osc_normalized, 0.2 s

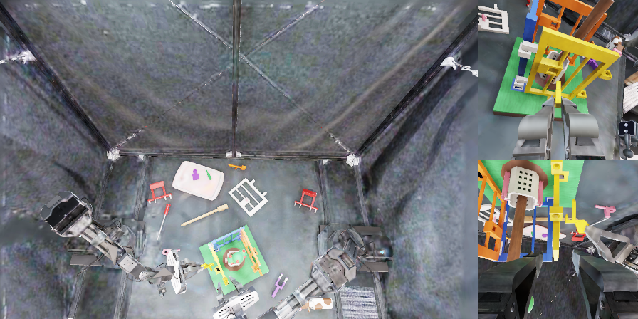R -153 18 202, 65 34 -68, -46 89 -1, 32. L -101 114 132, 15 -81 -56, -84 -41 36, 6. Camera -197 -1 1249, 44 -2 -90, 2 -100 3

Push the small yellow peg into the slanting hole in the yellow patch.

[0.000, 0.000, 0.000, 0.000, 0.000, 0.000, 0.06, 0.012, -0.011, -0.031, 0.017, 0.000, 0.013, 1.00]
